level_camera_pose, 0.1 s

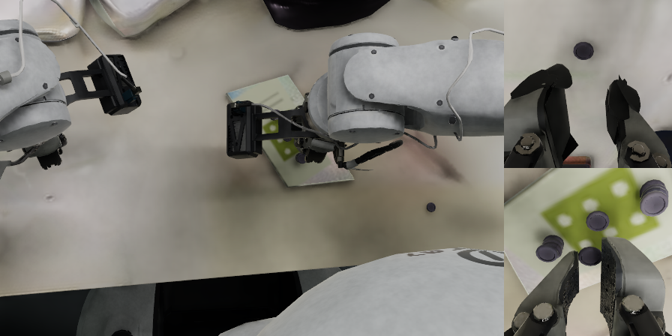R 235 801 166, 0 100 -1, -1 1 100, 13. L -108 792 147, 0 100 0, 39 0 -92, 20. Camera 842, 20 97 14, 98 -20 0
R559700291500600499499501600013 L473698287500600500539500408020

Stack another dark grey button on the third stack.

R558700292500600500489500599008 L471698287500600500538500408019
